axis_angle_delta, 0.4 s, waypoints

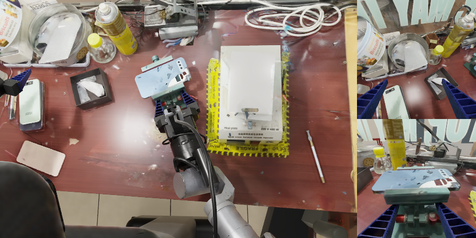R 412 -67 45, 92 35 -16, 35 -94 0, 69. L 433 317 238, 76 -21 -61, -26 -97 2, 103. Camera 134 -203 883, 23 12 -97, 1 -99 -13

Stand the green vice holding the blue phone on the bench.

right position: -2.8 -1.1 0.2; rotation: -0.37 0.85 0.37 0.6; gripper: 7.0
